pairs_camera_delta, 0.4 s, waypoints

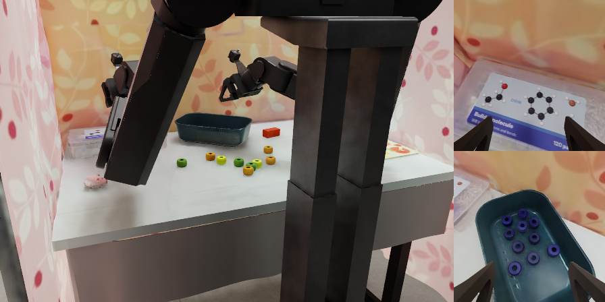R 10 -170 1161, -59 38 71, 67 -26 70, 69. L -317 -144 1098, -48 36 80, 79 -21 57, 67. Camera 391, 1 -94 -34

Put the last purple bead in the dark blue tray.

done
